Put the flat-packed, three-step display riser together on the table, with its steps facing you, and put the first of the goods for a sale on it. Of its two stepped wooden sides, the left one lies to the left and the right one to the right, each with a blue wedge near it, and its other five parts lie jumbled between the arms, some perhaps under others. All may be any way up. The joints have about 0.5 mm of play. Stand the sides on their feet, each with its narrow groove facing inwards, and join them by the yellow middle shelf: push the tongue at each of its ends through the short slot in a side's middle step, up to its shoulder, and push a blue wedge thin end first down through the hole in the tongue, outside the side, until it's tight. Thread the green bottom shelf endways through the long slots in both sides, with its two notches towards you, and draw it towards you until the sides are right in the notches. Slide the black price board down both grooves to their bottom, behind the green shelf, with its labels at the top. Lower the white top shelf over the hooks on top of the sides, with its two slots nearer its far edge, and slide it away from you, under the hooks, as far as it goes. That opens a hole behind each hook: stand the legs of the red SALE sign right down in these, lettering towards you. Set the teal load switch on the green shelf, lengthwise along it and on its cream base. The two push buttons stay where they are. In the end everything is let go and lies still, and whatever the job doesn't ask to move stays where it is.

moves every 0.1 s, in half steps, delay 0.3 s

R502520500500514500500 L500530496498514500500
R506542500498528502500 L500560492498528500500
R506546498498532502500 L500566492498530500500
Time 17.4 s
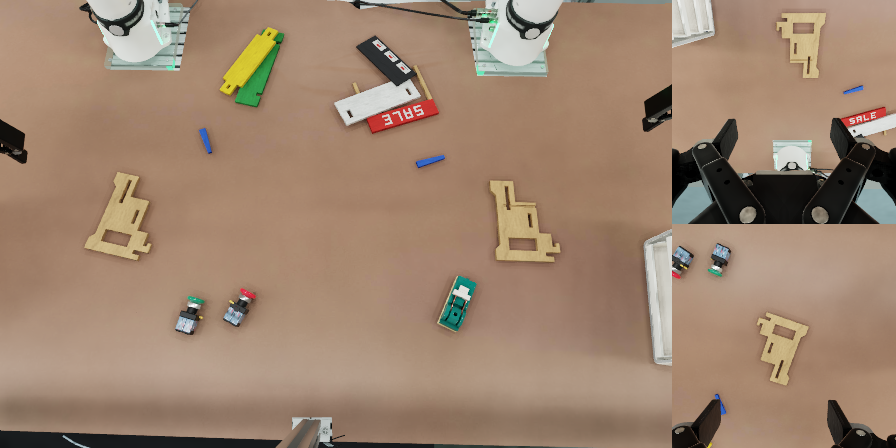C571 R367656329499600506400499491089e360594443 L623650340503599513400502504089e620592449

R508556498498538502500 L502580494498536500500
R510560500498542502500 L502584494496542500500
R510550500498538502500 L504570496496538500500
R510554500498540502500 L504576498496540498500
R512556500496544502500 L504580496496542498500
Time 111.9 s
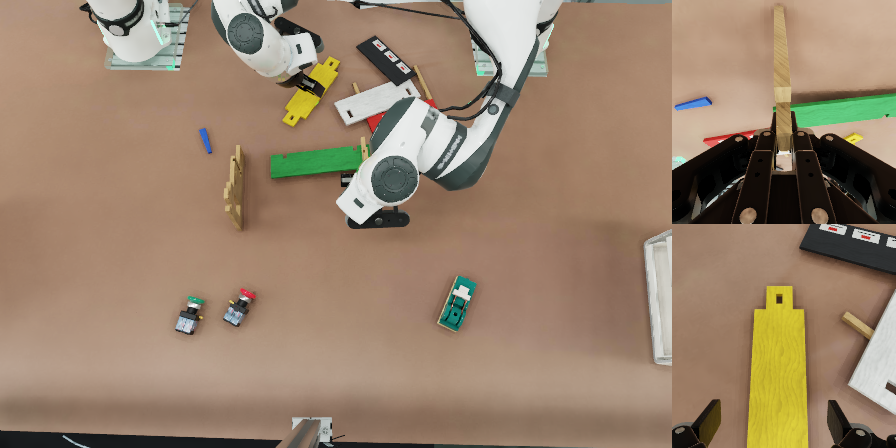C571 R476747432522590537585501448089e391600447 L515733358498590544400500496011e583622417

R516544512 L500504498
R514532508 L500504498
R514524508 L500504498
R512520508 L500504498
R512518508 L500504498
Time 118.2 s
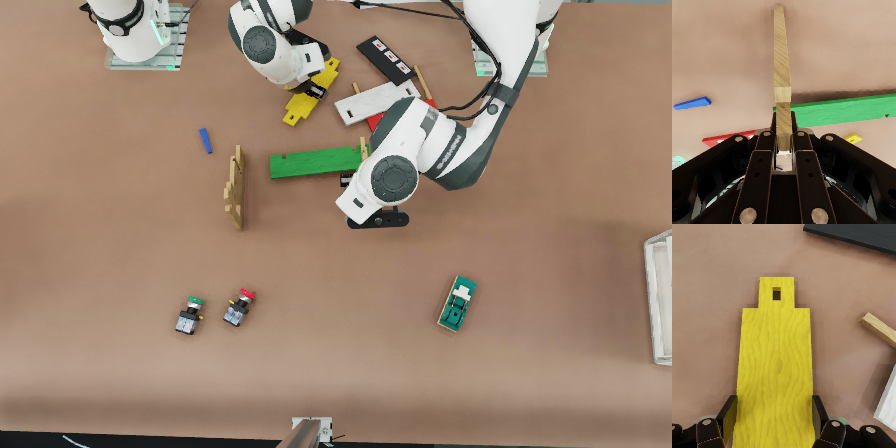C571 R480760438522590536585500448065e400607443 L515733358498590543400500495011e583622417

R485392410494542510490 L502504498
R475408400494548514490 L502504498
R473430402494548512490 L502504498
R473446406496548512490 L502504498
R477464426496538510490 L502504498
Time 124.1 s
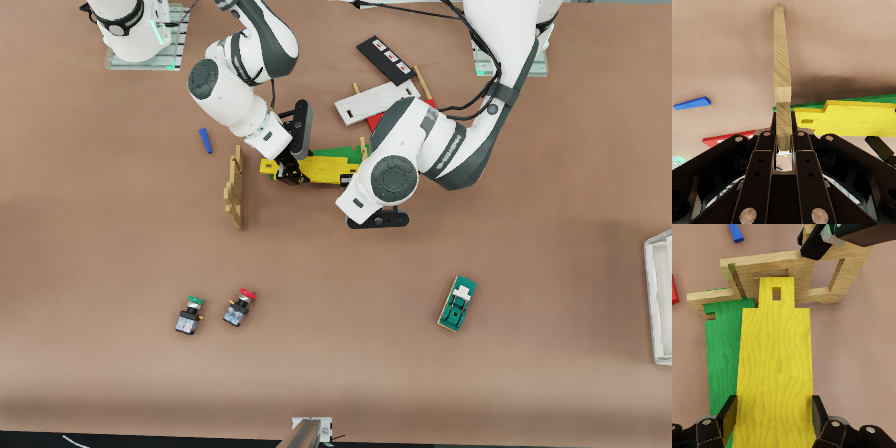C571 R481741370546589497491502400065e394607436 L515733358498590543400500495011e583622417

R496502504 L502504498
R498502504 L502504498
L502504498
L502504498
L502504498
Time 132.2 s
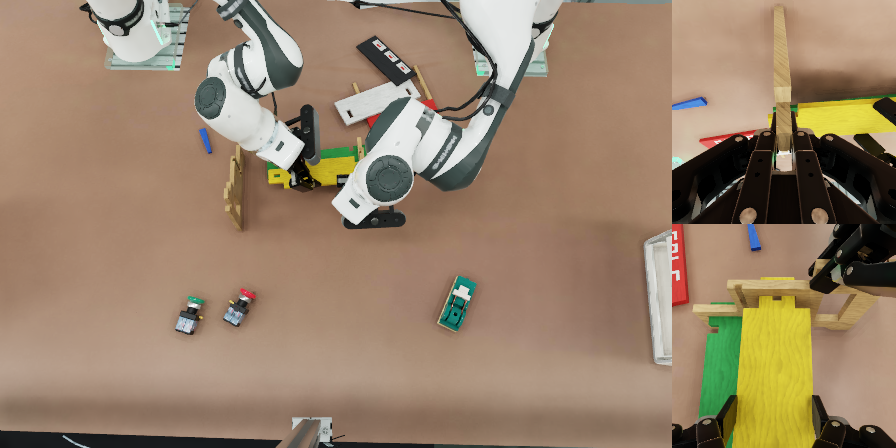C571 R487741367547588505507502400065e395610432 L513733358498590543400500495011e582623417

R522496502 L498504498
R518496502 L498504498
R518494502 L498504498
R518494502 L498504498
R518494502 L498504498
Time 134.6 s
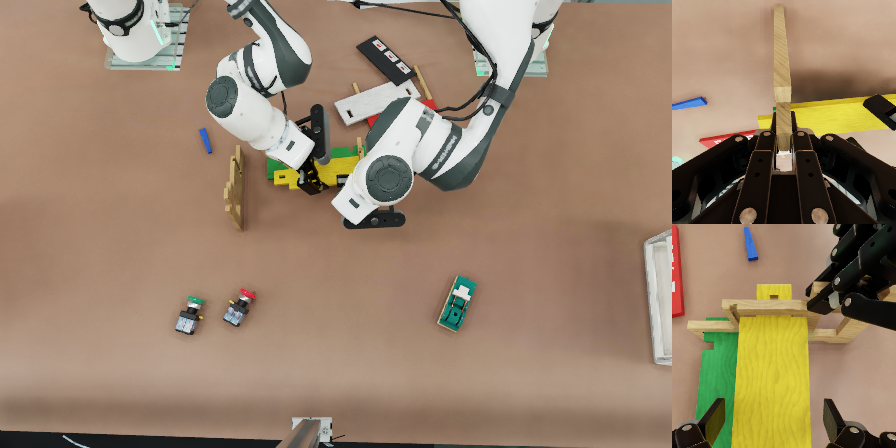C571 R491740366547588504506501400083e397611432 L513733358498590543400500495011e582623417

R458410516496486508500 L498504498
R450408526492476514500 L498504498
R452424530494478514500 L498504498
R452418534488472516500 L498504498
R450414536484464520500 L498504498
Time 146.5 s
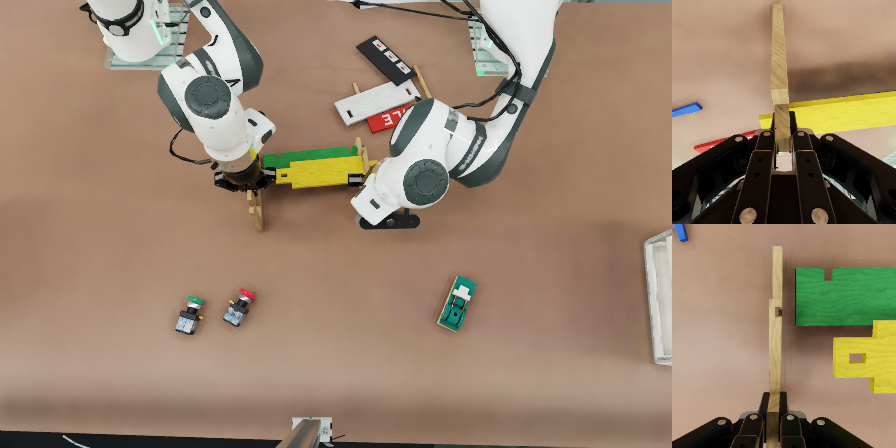C571 R450735351500600501599500510011e387606432 L516734359486589544401487494011e587619418

R512496482498492506490 L516500500496502502490
R510496484498492506490 L516500500496502502490
R508496484498492506490 L516500500496502502490
R506496486498494506490 L516500500496502502490
R506496486498494504490 L516500500496502502490
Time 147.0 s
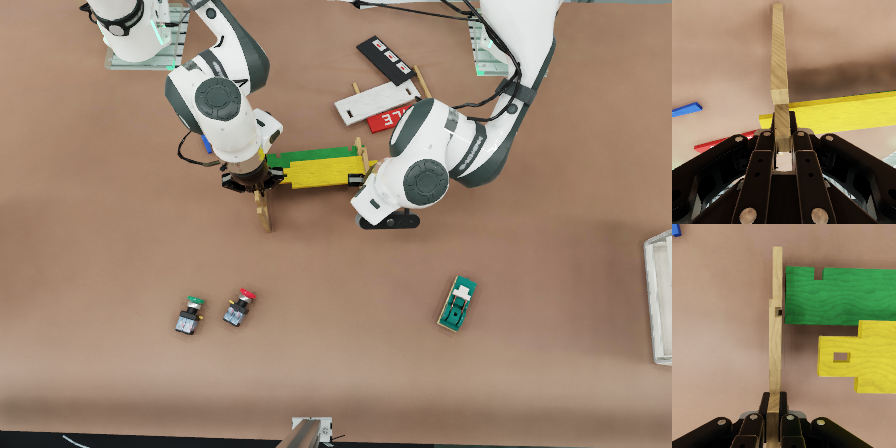C571 R454735351500600501599500513011e388607430 L516734359486589544401487494011e587619418

R504496486498494504490 L516500500496502502490
R502496488498494504490 L516500500496502502490
R502496488498494504490 L516500500496502502490
R502496488498494504490 L516500500496502502490
R502496488498496504490 L516500500496502502490
R500496490 L516500500496502502490
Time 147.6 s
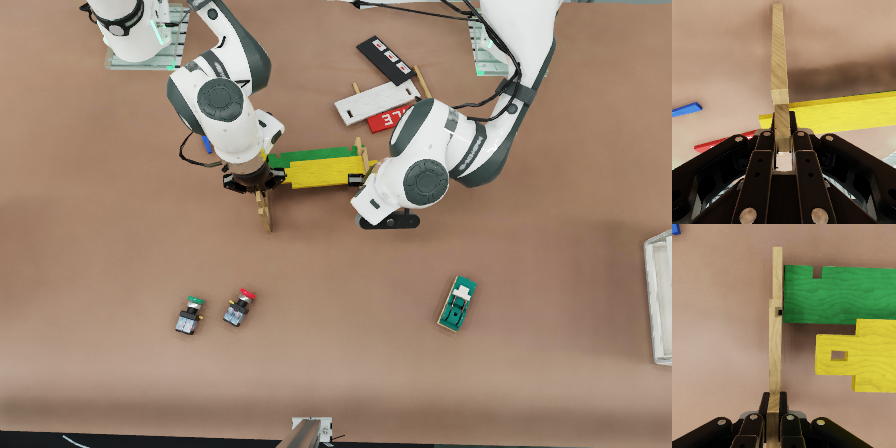C571 R454735350500600501599500514011e388607430 L516734359486589544401487494011e587619418

R500496494 L516500500496502502490
L516500500496502502490
L516500500496502502490
L516500500496502502490
L516500500496502502490
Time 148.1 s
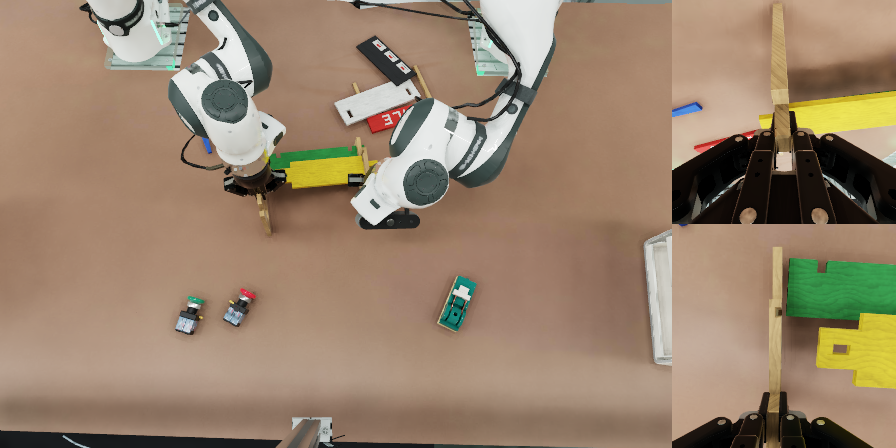C571 R455734349498600500599502517011e388608429 L516734359486589544401487494011e587619418

L516500500496502502490
L516500500496502502490
L516500500496502502490
R500498504 L516500500496502502490
R502498506 L516500500496502502490
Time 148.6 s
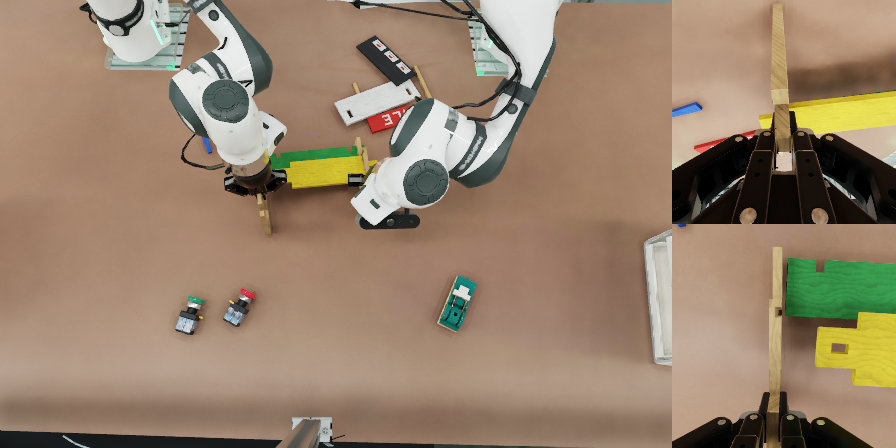C571 R455734349498600500599502516011e388608429 L516734359486589544401487494011e587619418

R502498506 L516500500496502502490
R500498506 L516500500496502502490
R500498504 L516500500496502502490
R498498504 L516500500496502502490
R498498504 L516500500496502502490
R498498504 L516500500496502502490
R498498504 L516500500496502502490
R498498504 L516500500496502502490
R498498504 L516500500496502502490
R496498502 L516500500496502502490
R496498502 L516500500496502502490
R496498502 L516500500496502502490
R496498502 L516500500496502502490
R496496500 L516500500496502502490
R496496500 L516500500496502502490
R496496500 L516500500496502502490
L516500500496502502490
L516500500496502502490
L516500500496502502490
L516500500496502502490
L516500500496504502490
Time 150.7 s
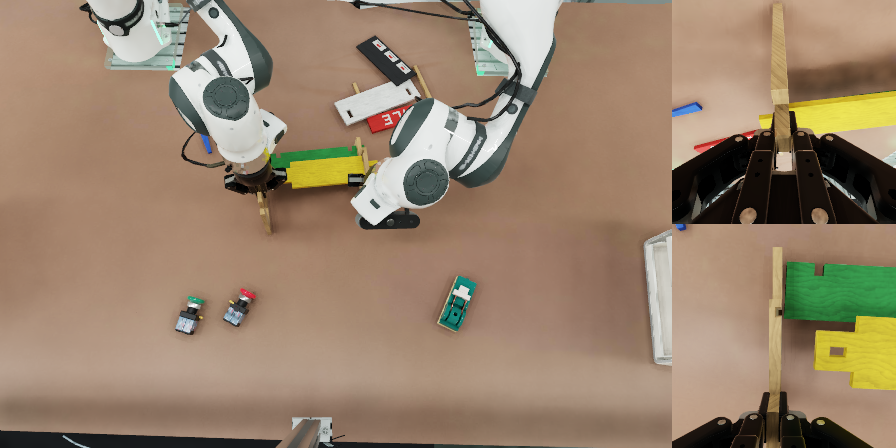C571 R455734350498600500599502516011e388608429 L516734359486589544401487494011e587619418

L516500500496502502490
L516500500496502502490
L516500500496502502490
L516500500496502502490
R504502500 L516500500496504502490
R506502502502498498490 L516500500496504502490
R508502504 L516500500496502502490
R510502504 L516500500496502502490
R512502506 L516500500496502502490
R512502506 L516500500496504502490
R512502506 L516500500496504502490
R512502506 L516500500496502502490
R510502504 L516500500496502502490
R508502502 L516500500496502502490
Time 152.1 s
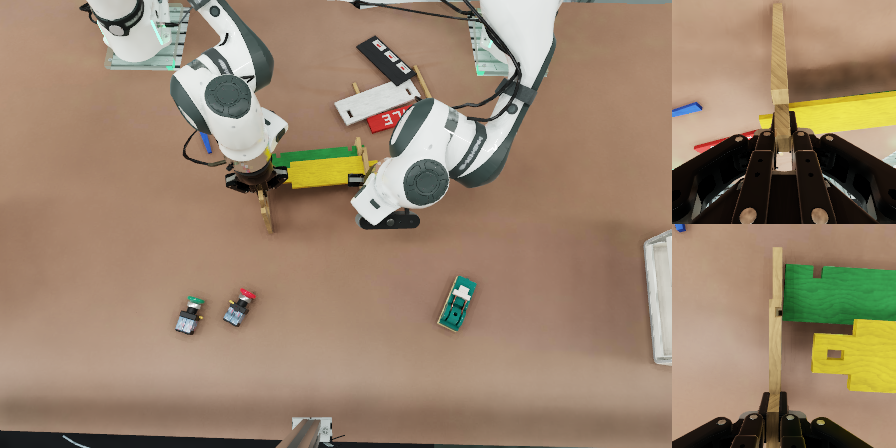C571 R456734350498600500599502516011e388608430 L516734359486589544401487494011e587619418

R506502502 L516500500496504502490
R506502502 L516500500496504502490
R506502502 L516500500496502502490
R506502502 L516500500496502502490
R506502502 L516500500496504502490
R506502502 L516500500496504502490
R506502502 L516500500496502502490
R506502500 L516500500496502502490
R506502500 L516500500496502502490
R506502500 L516500500496502502490
R504502500 L516500500496504502490
R504502500 L516500500496504502490
L516500500496502502490
L516500500496502502490
L516500500496502502490
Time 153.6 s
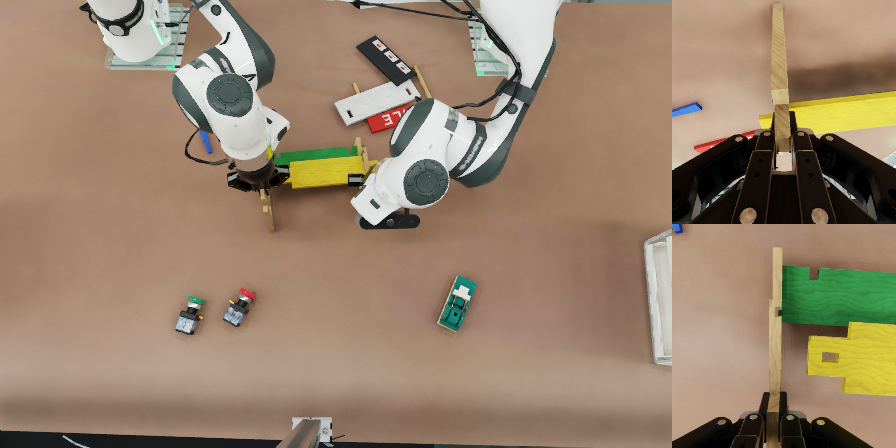C571 R456733351498600500599502517011e388608430 L516734359486589544401487494011e587619418

L514500500496502502490
L516500500496502502490
L516500500496502502490
L516500500496502502490
L516500500496502502490
L516500500496502502490
R492500498500502500490 L514500500496502502490
R488500500500508500490 L516500500496502502490
R488500500500510500490 L516500500496502502490
R492498500500510500490 L516500500496502502490
R496498502498508502490 L516500500496502502490
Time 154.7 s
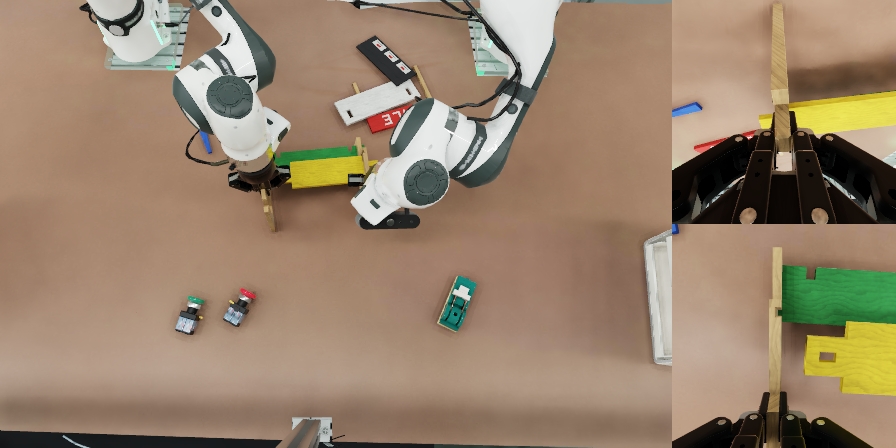C571 R457734351499600501599501516011e388608429 L516734359486589544401487494011e587619418

R502498502498508502490 L516500500496502502490
R510498502498504502490 L516500500496504502490
R516498502 L514500500496502502490
R518498502498502502490 L514500500496504502490
R520498500498500502490 L516500500496502502490
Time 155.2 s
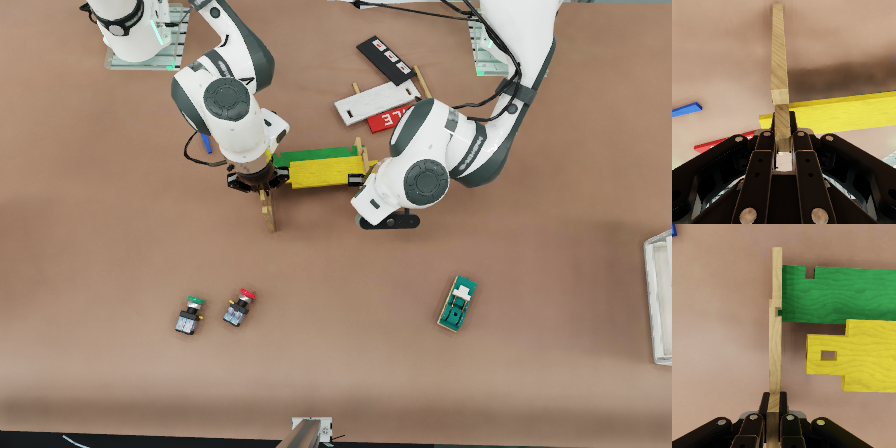C571 R457734351499600502599500514011e388608429 L516734359486589544401487494011e587619418

R520498498 L516500500496502502490
R516498498498498502490 L514500500496504502490
R514498498 L514500500496504502490
R512496498 L516500500496504502490
R510494498 L516500500496502502490
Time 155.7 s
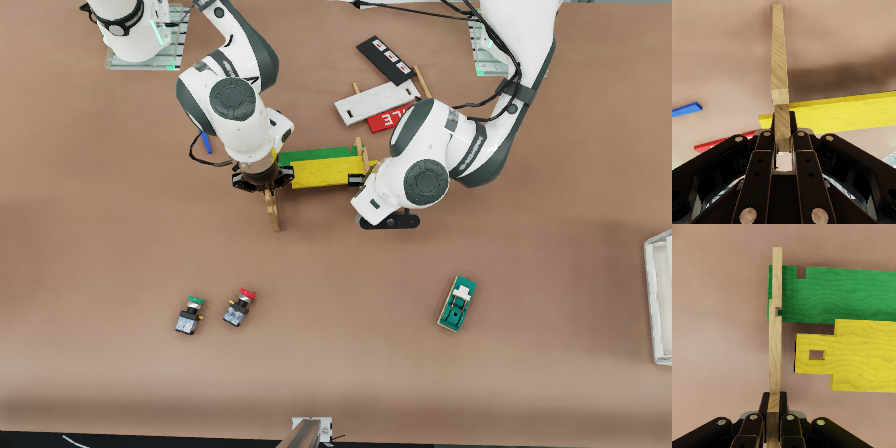C571 R460734351500600502599500515011e389609429 L516734359486589544401487494011e587619418

R510492498 L514500500496504502490
R508492498 L516500500496504502490
R508494498 L516500500496504502490
R508494498 L514500500496504502490
R506496498 L514500500496504502490
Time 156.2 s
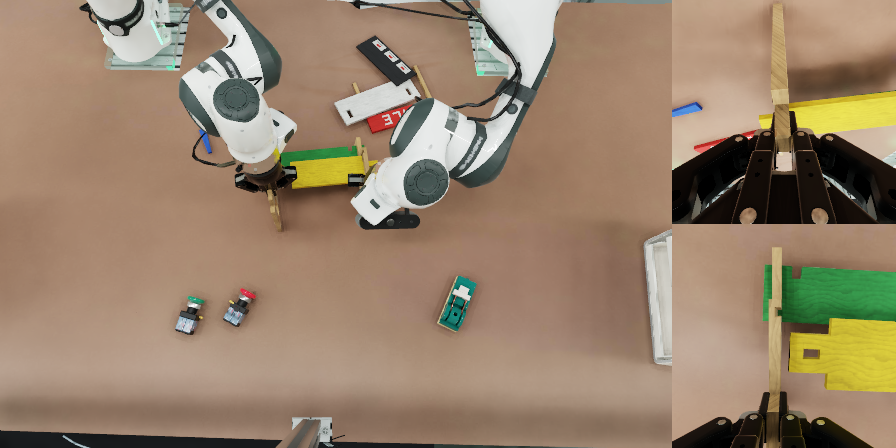C571 R461734351500600503599500516011e389609428 L516734359486589544401487494011e587619418

R504496500 L516500500496502502490
L516500500496502502490
L516500500496502502490
R494498496 L516500500496502502490
R492498494 L516500500496502502490
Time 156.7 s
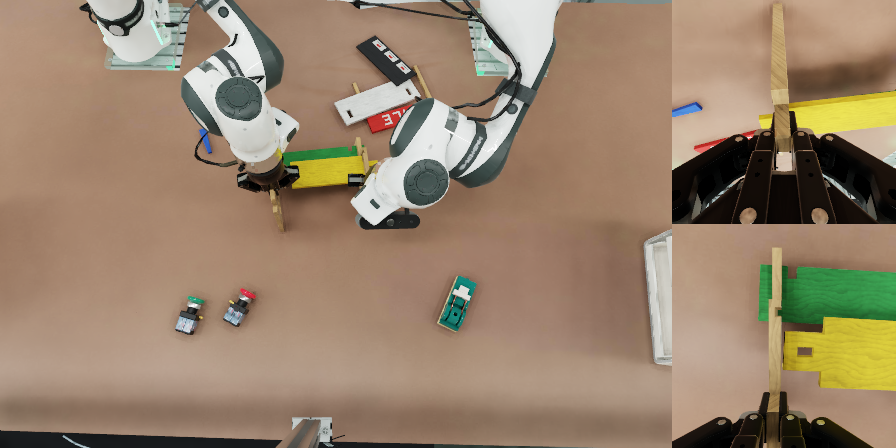C571 R462733351500600502599499516011e390610428 L516734358486589544401487494011e587619418

R492498496 L516500500496502502490
R492498496 L516500500496502502490
R494500498 L516500500496502502490
R494498498 L516500500496502502490
R496498500 L516500500496502502490
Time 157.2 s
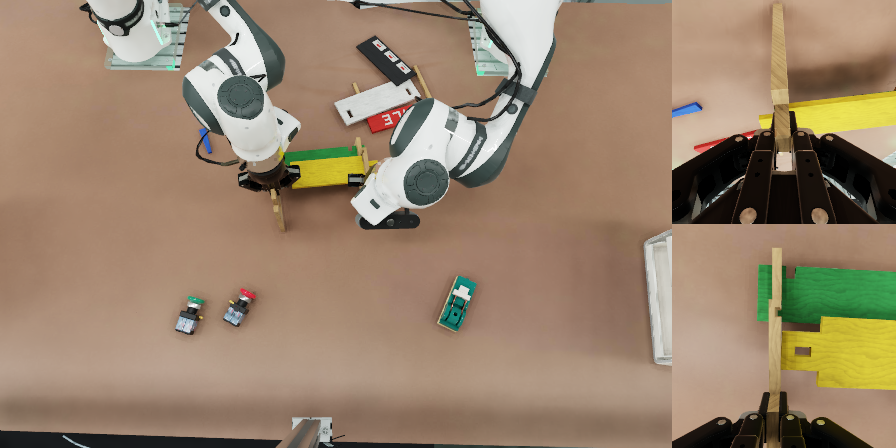C571 R462733351500600502599500515011e390610428 L516734358486589544401487494011e587619418

L516500500496502502490
L516500500496502502490
L516500500496502502490
L516500500496502502490
R500498502 L516500500496502502490
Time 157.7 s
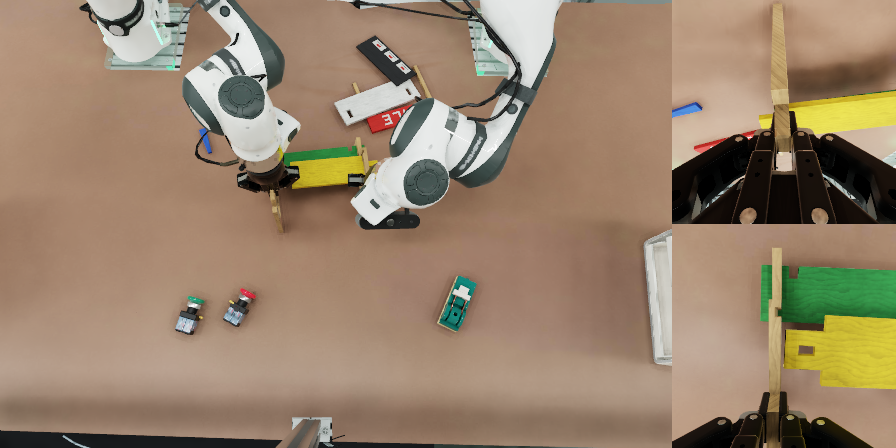C571 R462733351499600501599501516011e390610428 L516734358486589544401487494011e587619418

L516500500496502502490
L516500500496502502490
L516500500496502502490
L516500500496504502490
L516500500496504502490
L516500500496504502490
L516500500496502502490
L516500500496502502490
L516500500496502502490
L516500500496502502490
L516500500496502502490
L516500502496502502490
L516500500496502502490
R502500504 L516500500496502502490
R506500506 L516500502496502502490
R508500508 L516500502496502502490
R510500510500498500490 L516500502496502502490
R510500510 L516500502496502502490
R510500508 L516500502496502502490
R510500508 L516500502496502502490
R508500506 L516500502496502502490
R510500506 L516500502496502502490
R512500506 L516500502496502502490
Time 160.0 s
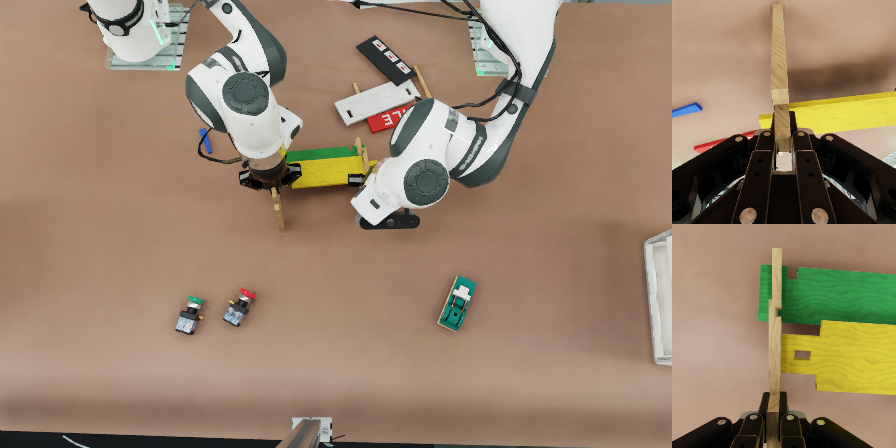C571 R463733352498600501599502517011e391610429 L516734358486589544401487494011e587619418

R514500506 L516500502496502502490
R516500506 L516500502496502502490
R516500506 L516500502496502502490
R516500506 L516500502
R516500504 L516500502
R516500504 L516500502
R516500504 L516500502
R514500504 L514500502
R512502502 L514500502
R510502502 L514500502
R508502500 L514500502
R506504500 L514500502
